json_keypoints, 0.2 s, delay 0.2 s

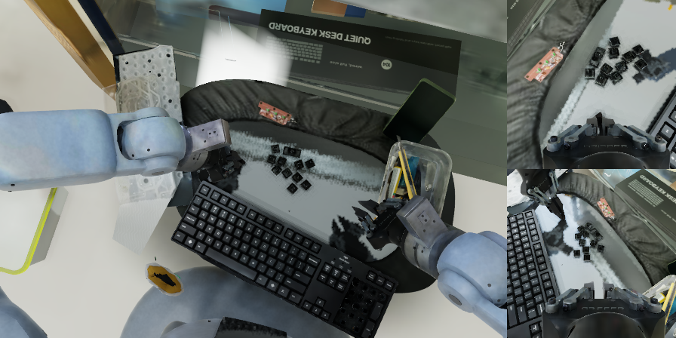R 331 -136 126, 28 42 -86, 82 -57 0, 13. L 380 94 11, 17 -38 -91, -91 -42 1, 9. Camera 179 16 1095, 18 4 -98, 24 -97 0
{"right": {"points": [297.1, -185.9, 230.1, 317.7, -126.6, 126.5, 344.6, -145.3, 126.4]}, "left": {"points": [359.3, 140.5, 120.2, 366.8, 88.2, 11.5, 393.1, 100.5, 11.3]}}

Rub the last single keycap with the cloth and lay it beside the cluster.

{"right": {"points": [296.1, -184.7, 230.4, 316.5, -125.3, 126.8, 343.4, -143.9, 126.6]}, "left": {"points": [360.9, 139.7, 121.8, 362.1, 84.2, 13.2, 401.6, 102.5, 13.0]}}
